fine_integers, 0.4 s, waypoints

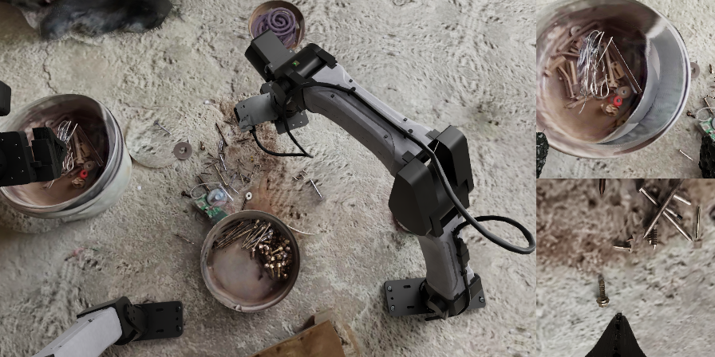R 400 -24 63, 15 11 -98, 95 26 18, 0. L 276 358 296, 43 0 -90, 2 -100 1, 94. Camera 85 27 794, 24 -2 -97, -9 -100 0
40045,-2359,6277,18574,24478,2751,0,27556,35784,29588,30562,270,6980,9400

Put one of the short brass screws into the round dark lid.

39549,-2415,2272,19015,25083,-225,1900,27546,35773,29595,30558,266,6980,9400
